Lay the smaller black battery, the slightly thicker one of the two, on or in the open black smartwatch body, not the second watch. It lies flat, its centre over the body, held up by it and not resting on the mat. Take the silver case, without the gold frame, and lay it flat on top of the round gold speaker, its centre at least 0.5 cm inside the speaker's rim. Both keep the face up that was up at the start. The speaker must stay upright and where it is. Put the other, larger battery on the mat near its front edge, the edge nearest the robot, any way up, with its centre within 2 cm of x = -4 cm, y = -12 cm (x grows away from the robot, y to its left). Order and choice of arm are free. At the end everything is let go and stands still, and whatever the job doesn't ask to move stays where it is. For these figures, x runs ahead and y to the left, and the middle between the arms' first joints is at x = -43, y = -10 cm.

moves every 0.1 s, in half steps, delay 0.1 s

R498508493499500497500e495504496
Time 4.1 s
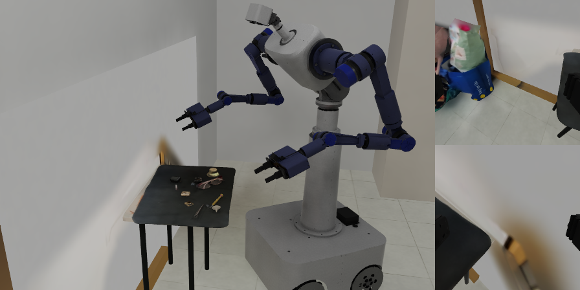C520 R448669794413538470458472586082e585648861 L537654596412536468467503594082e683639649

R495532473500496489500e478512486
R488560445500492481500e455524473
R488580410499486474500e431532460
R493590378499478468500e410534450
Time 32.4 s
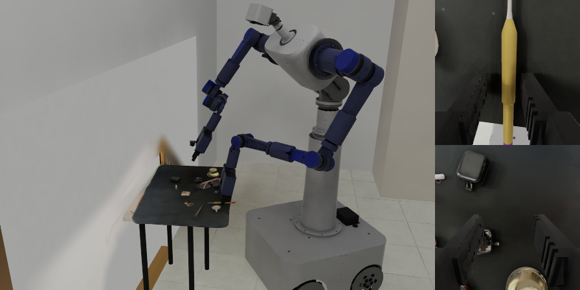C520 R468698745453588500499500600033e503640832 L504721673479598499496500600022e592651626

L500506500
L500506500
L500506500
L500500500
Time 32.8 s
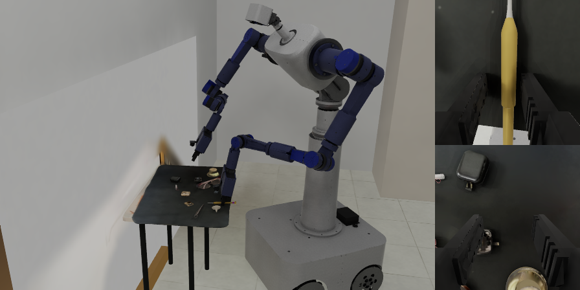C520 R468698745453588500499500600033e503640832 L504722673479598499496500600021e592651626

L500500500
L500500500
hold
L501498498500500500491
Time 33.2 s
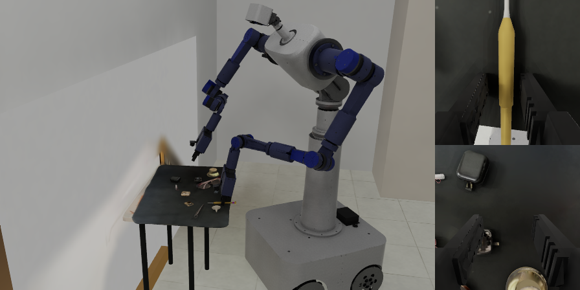C520 R468698745453588500499500600033e503640832 L504722673479598499496500600021e592651626

L502498501500500500491
L502500501500500500489
L500500500500500500492
hold
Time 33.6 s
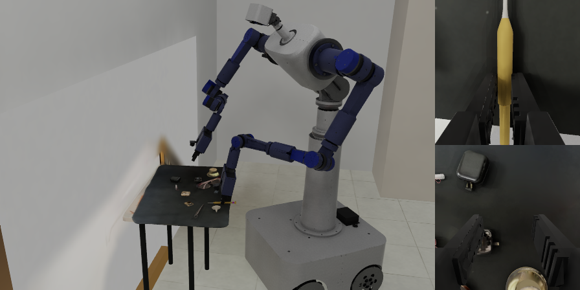C520 R468698745453588500499500600033e503640832 L504722674479598500496500600009e592651626

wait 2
L500478500
L500456500
L492440504500486500500
L485432505500472500500
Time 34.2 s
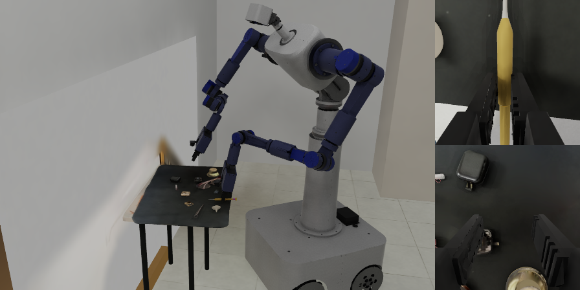C520 R468698745453588500499500600033e503640832 L504713673480598497489500599009e591651627

L488458509500484500500
L495490502
hold
hold
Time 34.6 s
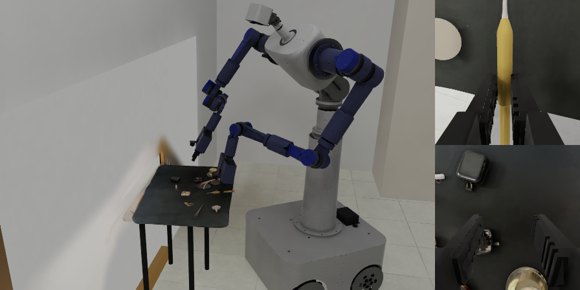C520 R468698745453588500499500600033e503640832 L502709675480598497484500599009e589650629

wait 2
L498500499500496500500e499500502
L494500500500486500500e497500509
L489502500502472501500e493498521
L485504501502458501500e487496531
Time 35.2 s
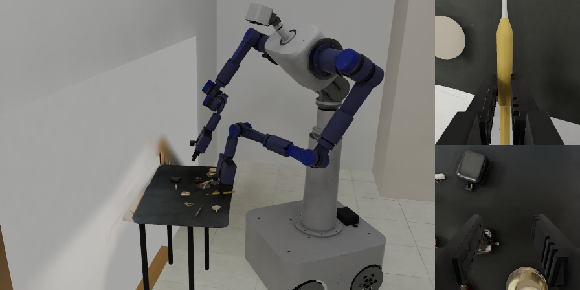C520 R468698745453588500499500600033e503640832 L501710674480598495473499596009e588650631

L485506501501450498500e482494538
L483504505501444498500e480492544
L485504507500442500500e481490546
L488504509500442500500e483490547
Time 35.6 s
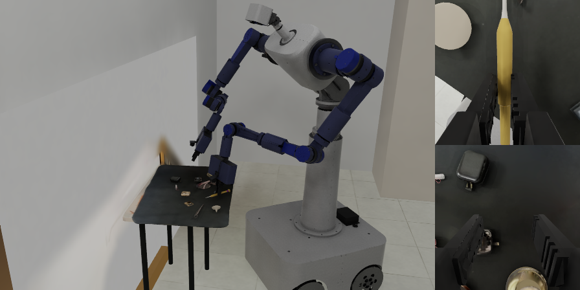C520 R468698745453588500499500600033e503640832 L498711674485598488437500577009e584648639

L492504510500444500500e486490546
L496504511499450502500e488490540
L498504510497460501500e490490533
L502502507498470499500e492492527
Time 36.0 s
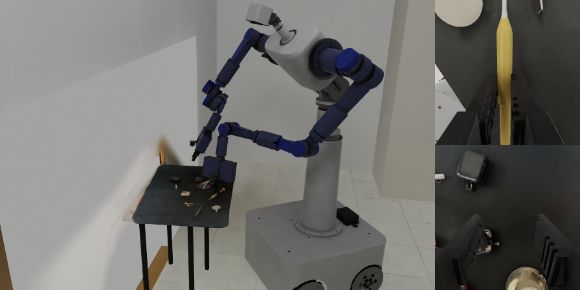C520 R468698745453588500499500600033e503640832 L497712676490598483412500548009e582646647

L500500506500482500500e496496518
L501500504500492500500e498498506
hold
hold
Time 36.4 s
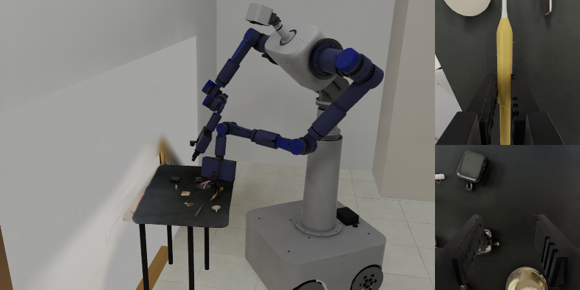C520 R468698745453588500499500600033e503640832 L497712676492598482409500541009e581646650

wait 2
L500504500
L500508500
L500508500
L500508500
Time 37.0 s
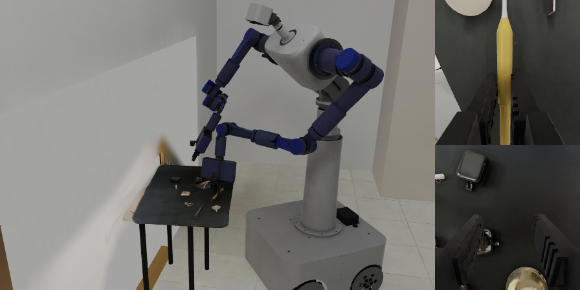C520 R468698745453588500499500600033e503640832 L497713676492598482409500541009e581646650

L499508502
L499508502
L499508502
L499508502
